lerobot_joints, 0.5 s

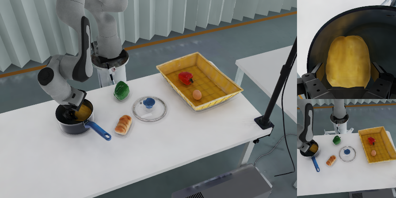R joints -36 35 -2 -105 8 118 -130, 447 -315 57, -23 30 -92, 63 -67 -38, 76. Camera 1455 -422 1050, -65 31 -69, 43 90 0
{"j1.pos": -35.5, "j2.pos": 34.5, "j3.pos": -1.9, "j4.pos": -105.2, "j5.pos": 7.7, "j6.pos": 117.8, "j7.pos": -130.0, "grip.pos": 89}

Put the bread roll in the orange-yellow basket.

{"j1.pos": -35.5, "j2.pos": 33.7, "j3.pos": -2.1, "j4.pos": -103.3, "j5.pos": 7.5, "j6.pos": 115.1, "j7.pos": -129.7, "grip.pos": 89}
